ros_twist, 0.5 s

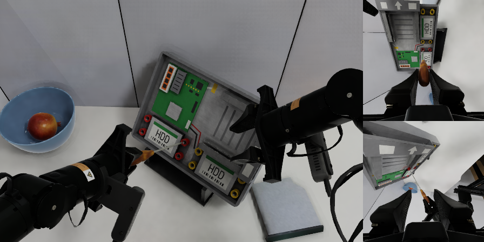R 357 -56 279, 16 58 -80, -98 -1 -21, 52. L 339 139 242, 68 -37 -64, -52 37 -77, 24. Camera 28 19 774, 61 5 -79, 6 -100 -2

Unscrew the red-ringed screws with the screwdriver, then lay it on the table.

right_twist: {linear: {x: 0.000, y: 0.000, z: 0.000}, angular: {x: 0.00, y: 0.00, z: 0.00}}
right_gripper: {position: 0.052}
left_twist: {linear: {x: 0.001, y: 0.000, z: 0.000}, angular: {x: 0.00, y: 0.00, z: 0.00}}
left_gripper: {position: 0.000}
